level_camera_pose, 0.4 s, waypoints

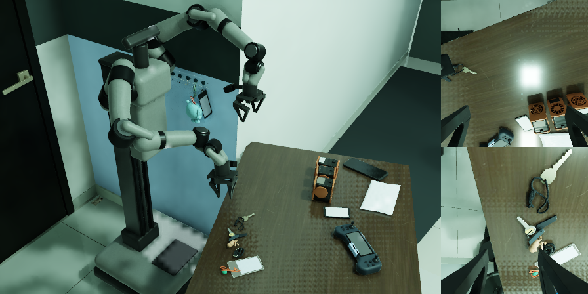R 16 1120 1318, 9 97 -23, 93 -17 -32, 46. L 111 909 1553, 0 100 -3, 57 2 82, 89. Camera 1244, 0 56 83, 100 0 0
R504780580509597477593483468046 L528727638500600497557502582089

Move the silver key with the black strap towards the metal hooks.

R517791581501600494569495428048
